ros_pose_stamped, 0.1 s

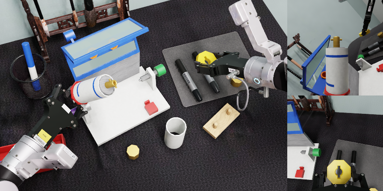R 535 -232 126, 71 33 -62, 30 -94 -16, 51. L 527 94 141, 68 -73 -7, -55 -43 -72, 22. Camera 119 59 840, 46 -14 -88, -29 -96 0
right_pose: {position: {x: 0.5351, y: -0.2319, z: 0.1258}, orientation: {x: -0.893, y: -0.107, z: -0.415, w: 0.138}}
right_gripper: {position: 0.0509}
left_pose: {position: {x: 0.5273, y: 0.0935, z: 0.1412}, orientation: {x: 0.504, y: -0.532, z: 0.681, w: 0.008}}
left_gripper: {position: 0.0220}

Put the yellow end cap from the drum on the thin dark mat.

right_pose: {position: {x: 0.5572, y: -0.2895, z: 0.0945}, orientation: {x: -0.925, y: -0.053, z: -0.368, w: 0.078}}
right_gripper: {position: 0.0102}
left_pose: {position: {x: 0.5272, y: 0.0934, z: 0.1414}, orientation: {x: 0.504, y: -0.532, z: 0.681, w: 0.008}}
left_gripper: {position: 0.0000}
